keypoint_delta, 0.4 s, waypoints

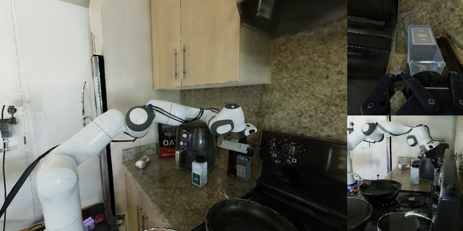R 395 365 804, 34 90 29, -67 1 74, 58. Camera 530, 0 14 99, 100 2 0

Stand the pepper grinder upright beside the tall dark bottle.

R510538505470502531522500473
